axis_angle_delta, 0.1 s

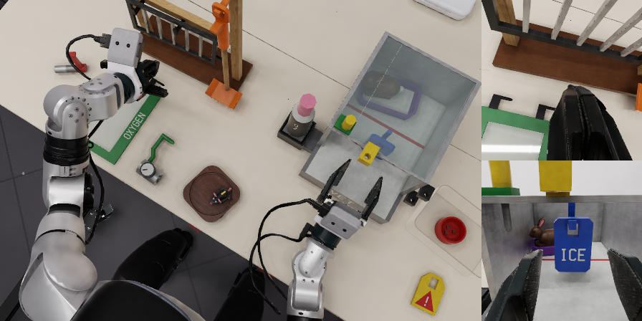R 384 -130 114, 98 0 20, 0 -100 0, 55. L 373 289 92, 75 6 -66, 23 -96 18, 0. Camera 145 -36 849, 20 12 -97, 52 -85 0

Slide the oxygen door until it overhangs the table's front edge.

right position: 0.0 0.0 0.0; gripper: 5.6
left position: -0.1 0.9 -1.2; rotation: 0.06 0.30 0.95 10.7
